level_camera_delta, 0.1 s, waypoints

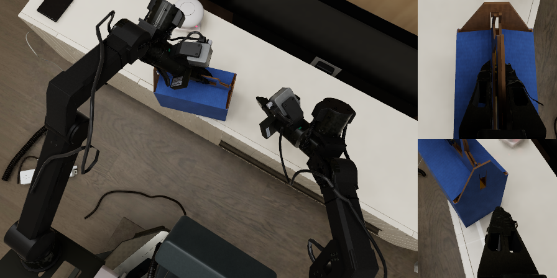R 118 689 218, -58 42 70, 77 0 64, 0. L -3 701 273, 74 65 -18, -25 1 -97, 11. Camera 869, 0 98 18, 100 0 0

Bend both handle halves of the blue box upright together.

R500500500500500500500 L499506499500499498499
